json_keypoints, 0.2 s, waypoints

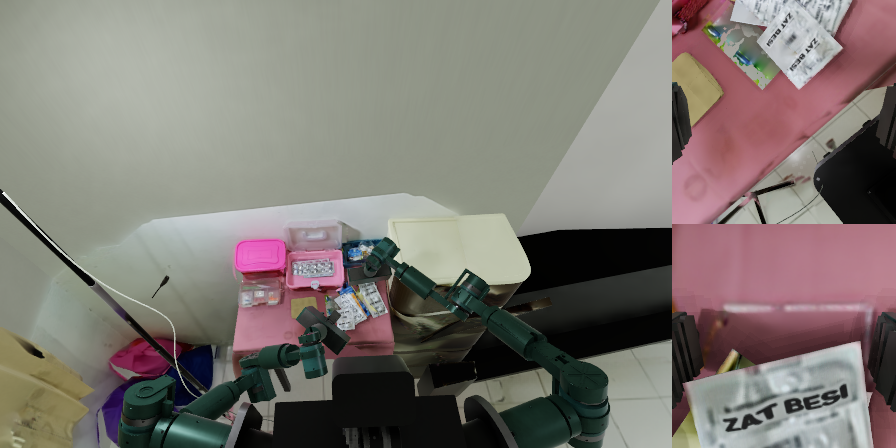R 566 -73 18, 33 0 -94, 12 -99 4, 69. L 339 63 149, 48 -17 -86, -63 -75 -20, 80. Camera -126 46 1221, 63 -1 -77, -4 -100 -2
{"right": {"points": [527.1, -73.4, 131.8, 561.4, -29.3, 16.8, 571.6, -117.2, 20.2]}, "left": {"points": [281.8, 83.5, 252.2, 307.4, 25.5, 138.7, 370.2, 100.8, 158.5]}}

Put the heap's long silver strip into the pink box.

{"right": {"points": [527.0, -73.7, 131.8, 561.8, -33.7, 16.9, 571.1, -113.2, 20.0]}, "left": {"points": [281.8, 83.5, 252.2, 307.7, 25.7, 138.8, 370.2, 100.6, 158.6]}}
